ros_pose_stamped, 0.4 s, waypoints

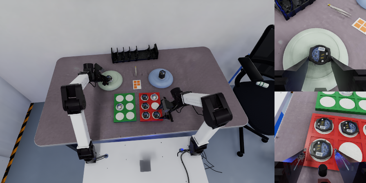R 236 -122 29, -7 71 -71, 100 9 0, 60. L 531 230 65, 49 -49 -72, -70 -71 0, 45. Camera -169 34 919, 55 -2 -83, -6 -100 -1
right_pose: {position: {x: 0.2359, y: -0.1220, z: 0.0286}, orientation: {x: -0.622, y: -0.682, z: -0.258, w: 0.284}}
right_gripper: {position: 0.0600}
left_pose: {position: {x: 0.5306, y: 0.2299, z: 0.0647}, orientation: {x: 0.858, y: -0.352, z: 0.347, w: 0.142}}
left_gripper: {position: 0.0454}

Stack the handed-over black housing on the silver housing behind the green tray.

right_pose: {position: {x: 0.2376, y: -0.1215, z: 0.0217}, orientation: {x: -0.624, y: -0.682, z: -0.253, w: 0.285}}
right_gripper: {position: 0.0613}
left_pose: {position: {x: 0.5357, y: 0.2257, z: 0.0543}, orientation: {x: 0.862, y: -0.348, z: 0.339, w: 0.141}}
left_gripper: {position: 0.0330}
